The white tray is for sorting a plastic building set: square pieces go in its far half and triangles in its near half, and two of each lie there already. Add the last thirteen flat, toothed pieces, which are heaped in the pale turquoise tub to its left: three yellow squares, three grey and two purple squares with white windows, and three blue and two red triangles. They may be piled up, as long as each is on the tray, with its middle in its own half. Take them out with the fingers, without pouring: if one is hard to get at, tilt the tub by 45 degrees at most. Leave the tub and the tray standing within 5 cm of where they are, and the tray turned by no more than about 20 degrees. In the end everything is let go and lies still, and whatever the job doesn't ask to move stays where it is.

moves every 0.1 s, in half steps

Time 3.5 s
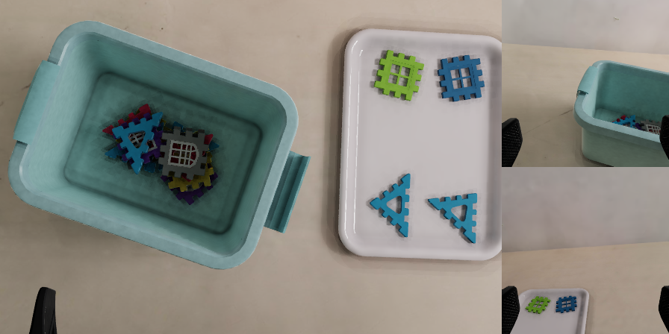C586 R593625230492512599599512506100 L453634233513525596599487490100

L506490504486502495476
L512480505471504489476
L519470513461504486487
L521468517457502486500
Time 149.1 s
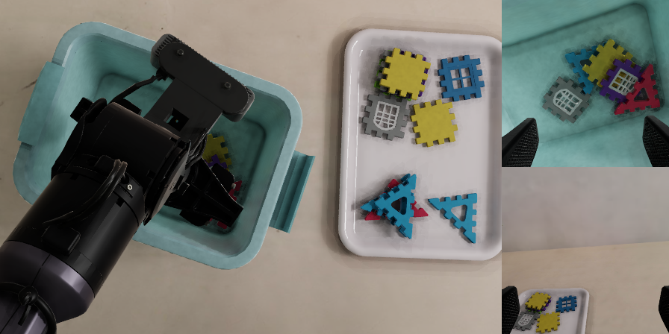C586 R593625230492512599599512506100 L488659259506600505582498442075

L478564505500508502500
L486544505
L488538505
L488536505500504500500
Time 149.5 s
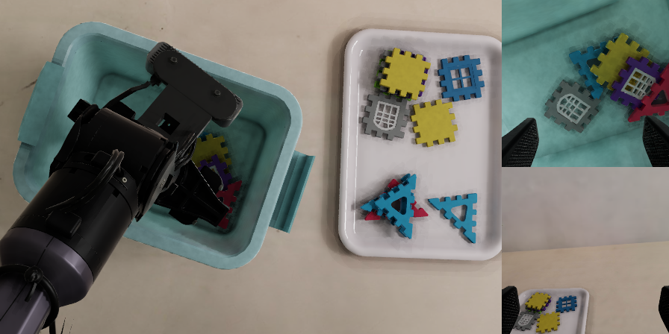C586 R593625230492512599599512506100 L486665259506600506580499440075

L486538505
L490530502
L492526502
L492524502
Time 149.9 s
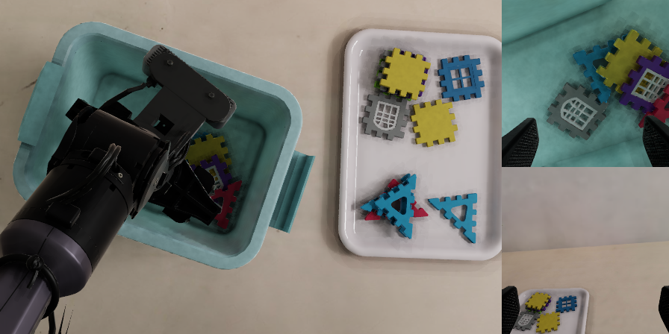C586 R593625230492512599599512506100 L485669260506600506579499439075

L492526500
L492526500
L492526500
L492524500
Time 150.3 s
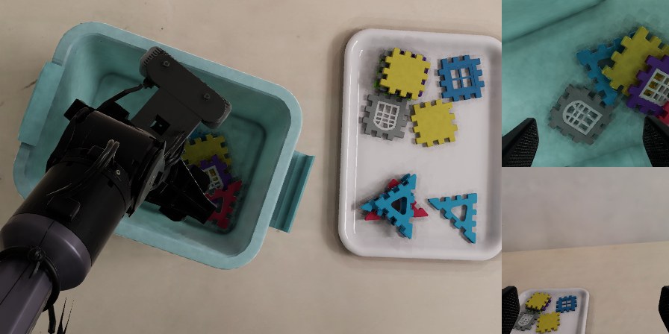C586 R593625230492512599599512506100 L484672260505600506579500438075

L494520500
L496514498
L498510498
L498510498
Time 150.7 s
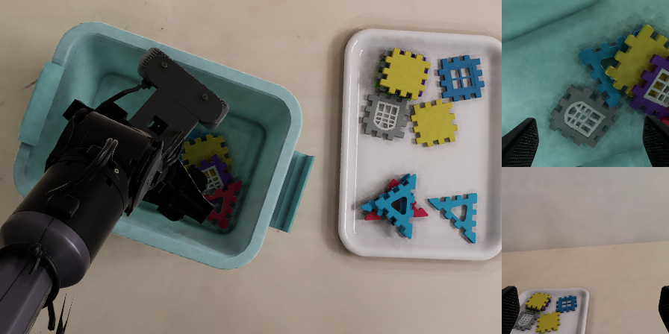C586 R593625230492512599599512506100 L483673260505600506579500438075

L498510498
L498510498
L500508498
L500504500
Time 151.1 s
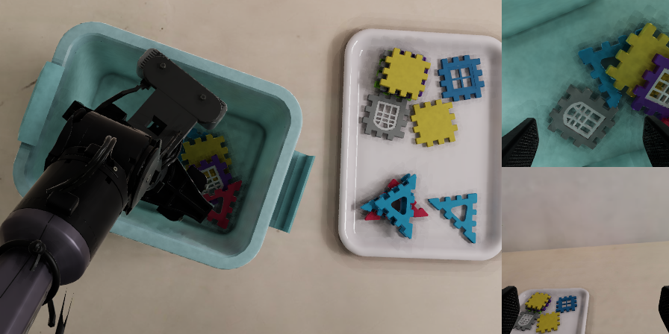C586 R593625230492512599599512506100 L483674260506600505579499439075

hold
hold
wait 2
L494508496496492504500
L488516493490484508500
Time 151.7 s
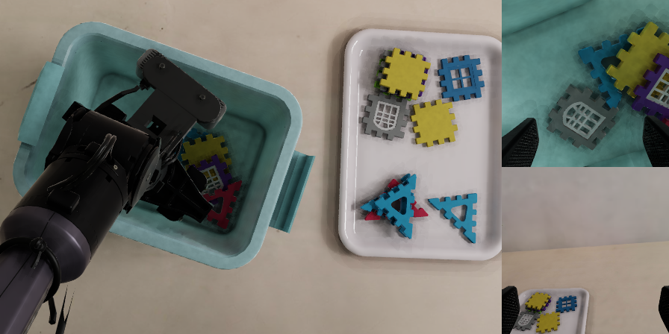C586 R593625230492512599599512506100 L483675260505600504580498441075

L484518491488480511500
L486518495492486508500
L490514496496494506500
L494514500
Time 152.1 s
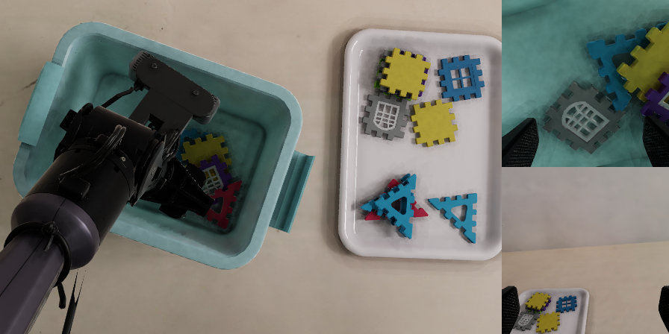C586 R593625230492512599599512506100 L482678259502600501585498447075

L494516500
L494518500
L496514500
L496508500
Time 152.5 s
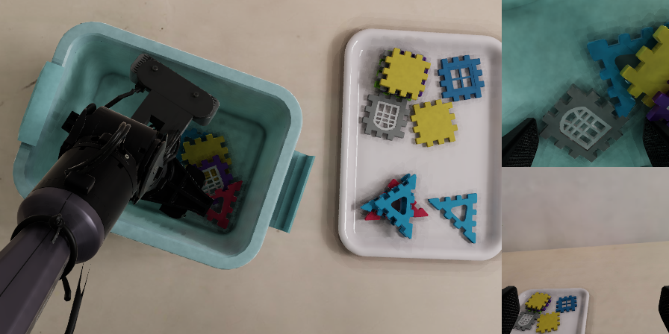C586 R593625230492512599599512506100 L482680259502600500585498447075

L496502500
L496502500
L494502500
L494502500
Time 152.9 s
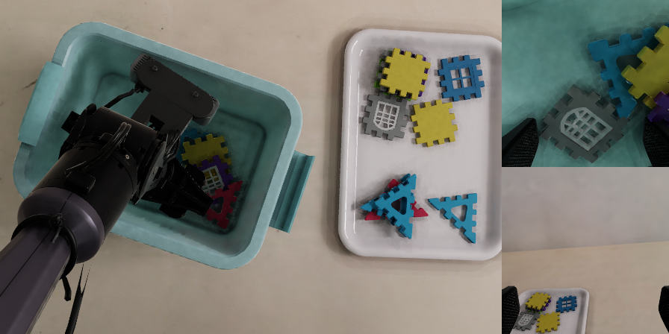C586 R593625230492512599599512506100 L482680259502600500585499447075

L496500500
hold
hold
L498500500500500500494
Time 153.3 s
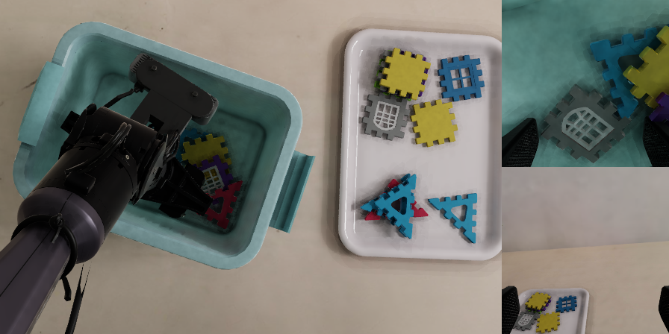C586 R593625230492512599599512506100 L481680259501600501585499447074

L498498498498500500494
L498498498498500500488
L500498498498500500488
L500498498500500500488
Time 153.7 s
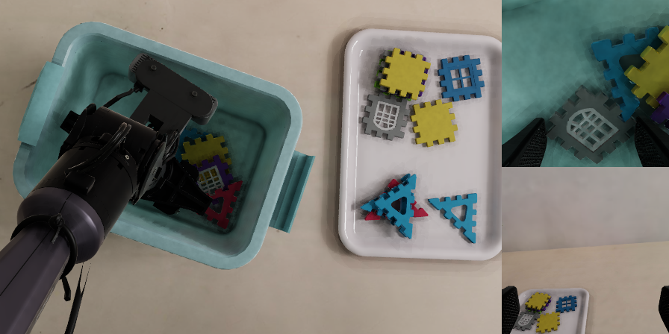C586 R593625230492512599599512506100 L481680259501600501585499447063

L500500498500500500488
L500500500500500500494
L500500498498500500494
L506482498500502500494
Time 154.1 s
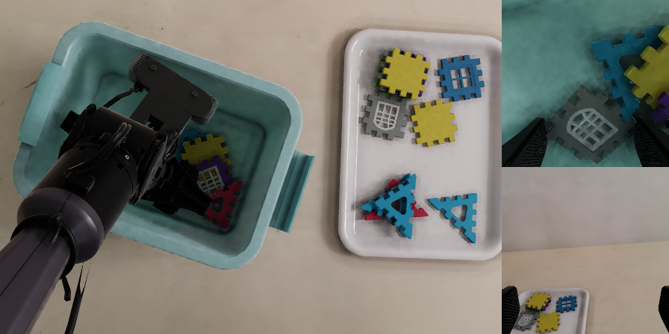C586 R593625230492512599599512506100 L481680259501600501585499447063

L510464500500502500504
L526424507502504496500
L545388516506508492500
L563372525509514488500
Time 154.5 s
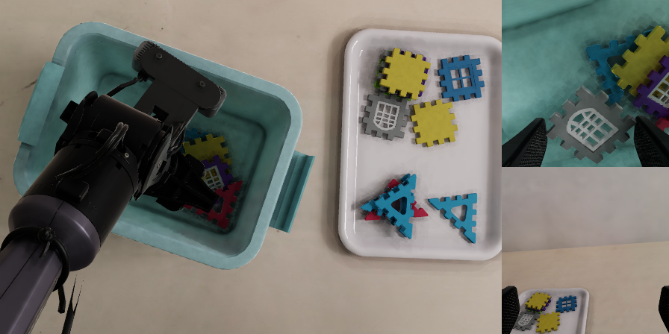C586 R593625230492512599599512506100 L484670261502600502584499445063

L573370527509518486500
L587380528509520486500
L597388530509520486500
L597412528509518486500
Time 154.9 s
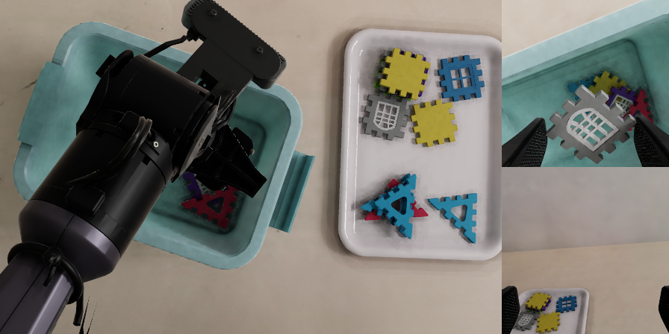C586 R593625230492512599599512506100 L497651267509599508577498437063

L593436524507518488500
L589456520506516490500
L565472511502512494500
L567482511502512494500
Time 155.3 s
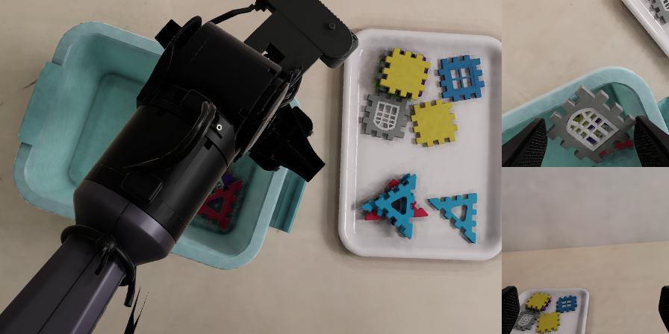C586 R593625230492512599599512506100 L508645272514598511572497431063

L577488515504512494500
L591490520506514494500
L571492513506512494500
L569500511506512496500
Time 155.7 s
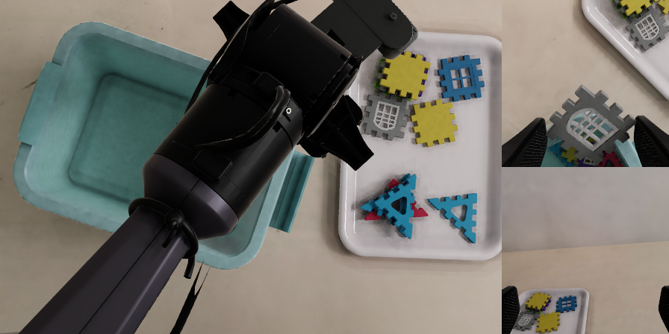C586 R593625230492512599599512506100 L519645275516598512568498426063

L573510515506512496500
L587516520508514496500
L565512513506510496500
L563518513508510498500
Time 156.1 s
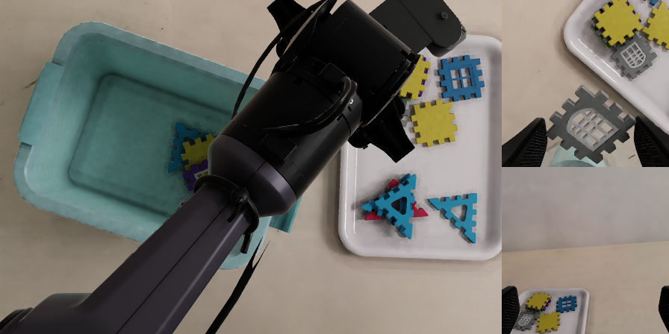C586 R593625230492512599599512506100 L530649278518597513563498423063

L565524517508512498500
L577532521510514498500
L561522513508512496500
L559528511510512496500
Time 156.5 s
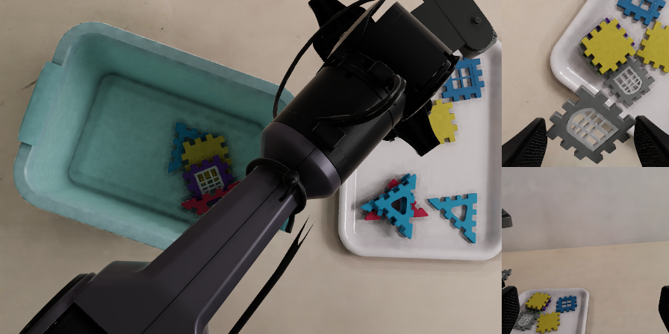C586 R593625230492512599599512506100 L538656280518597514559501419063

L561534515510512496500
L569540521512512493500
L557532515510510494500
L547528512510508496500
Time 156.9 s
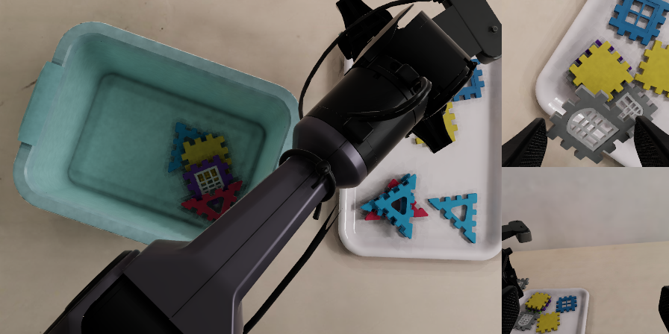C586 R593625230492512599599512506100 L545664282519597516555502417063

L540522510508508496500
L538518510508506494500
L534516506508506494500
L530510507508504494500
